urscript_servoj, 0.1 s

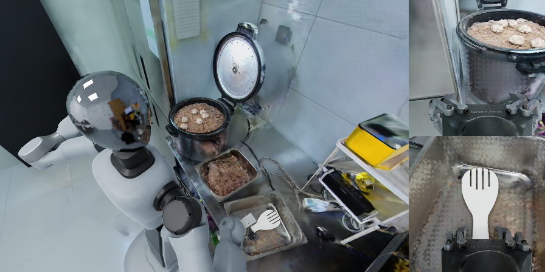R joints -125 32 44 136 85 -19 53, 278 -388 16, 52 -20 -83, -36 -93 0, 59. L joints 142 -52 -112 -123 -51 35 52, 302 450 258, 73 -32 -60, -40 -91 0, 102. Camera -105 -402 1019, 50 47 -73, 68 -73 0
servoj([-2.1880, 0.5568, 0.7744, 2.3722, 1.4917, -0.3282, 0.9233]) # right
rq_move(106) # right
servoj([2.4850, -0.9112, -1.9578, -2.1381, -0.8974, 0.6031, 0.9036]) # left
rq_move(0) # left

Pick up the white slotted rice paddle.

servoj([-2.1774, 0.5546, 0.7533, 2.3593, 1.4812, -0.3190, 0.9169]) # right
rq_move(108) # right
